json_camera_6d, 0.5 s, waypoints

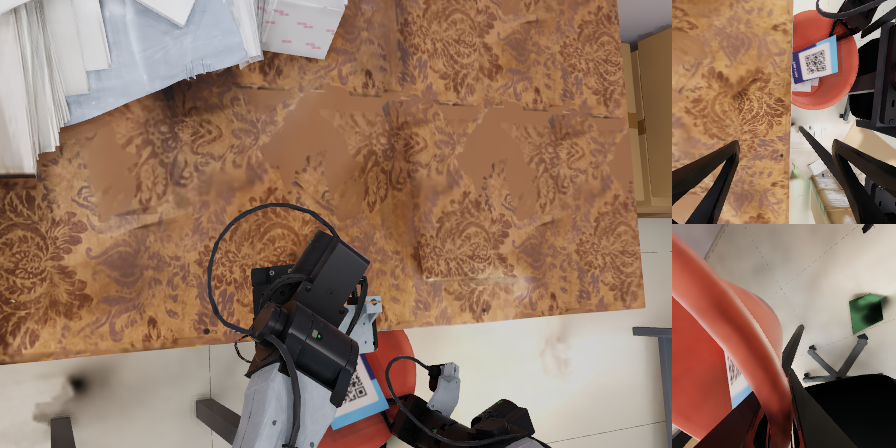R 85 297 1045, -59 -12 80, 64 53 55, 17. L -59 127 773, -7 14 99, 10 99 -14, 98. Camera 856, 41 -10 -91
{"right": {"position": [0.085, 0.297, 1.045], "rotation": [0.490, -0.839, 0.238, 0.641, 0.532, 0.553], "gripper": 0.017}, "left": {"position": [-0.059, 0.127, 0.773], "rotation": [0.993, -0.087, 0.083, 0.098, 0.986, -0.136], "gripper": 0.098}}

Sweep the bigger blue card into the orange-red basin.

{"right": {"position": [0.143, 0.326, 1.069], "rotation": [0.447, -0.850, 0.279, 0.642, 0.522, 0.562], "gripper": 0.000}, "left": {"position": [-0.069, 0.104, 0.749], "rotation": [0.976, -0.201, 0.080, 0.204, 0.979, -0.025], "gripper": 0.098}}
